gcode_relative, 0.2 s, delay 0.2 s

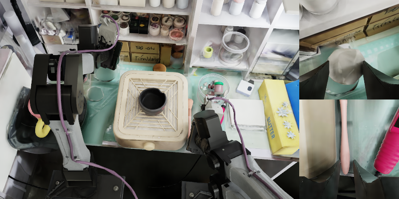R 174 -114 21, 63 18 -75, 0 -97 -24, 21. L 462 194 71, 77 -26 -58, -34 -94 -4, 53. Camera -199 -4 863, 53 4 -85, 8 -100 0

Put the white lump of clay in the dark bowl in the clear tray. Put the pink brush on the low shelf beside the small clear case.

T1 G91 G1 X0.4 Y-0.9 Z0.2 A0.0 B0.0 C0.0 S19.1
T2 G91 G1 X1.3 Y-0.6 Z1.2 A0.2 B-0.3 C0.0 S11.8
